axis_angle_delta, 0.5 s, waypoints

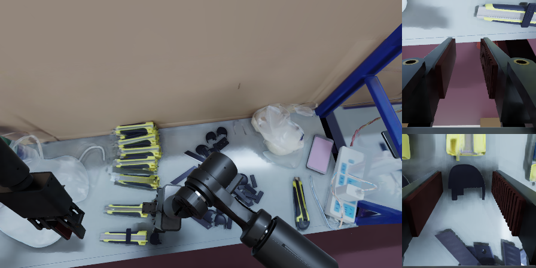R 463 156 17, 1 34 -94, 100 -4 -1, 50. L 410 338 129, -42 -2 -91, 4 -100 0, 25. Camera 435 17 723, 36 0 -93, -2 -100 -1

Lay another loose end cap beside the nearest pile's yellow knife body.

right position: -3.1 -2.9 5.0; rotation: -0.79 -0.61 0.07 0.1; gripper: 5.1
left position: 0.0 0.0 0.0; rotation: 0.20 -0.44 0.87 0.5; gripper: 2.6
